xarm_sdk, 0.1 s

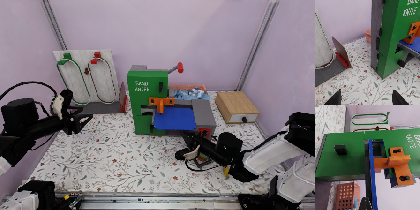R 235 -94 152, 67 74 -3, 3 2 100, 0. L 252 292 252, 76 -59 -26, -62 -79 -1, 67. Camera -174 6 647, 77 1 -64, 0 -100 -1
right.set_servo_cartesian([234.8, -93.9, 151.9, 91.8, -0.6, 137.9])
right.set_gripper_position(0)
left.set_servo_cartesian([252.1, 292.4, 251.7, -177.2, -75.0, -40.7])
left.set_gripper_position(599)

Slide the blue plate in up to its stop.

right.set_servo_cartesian([252.0, -89.7, 162.2, 90.2, 0.5, 138.9])
left.set_servo_cartesian([252.0, 292.4, 251.8, -177.2, -75.0, -40.6])
left.set_gripper_position(592)
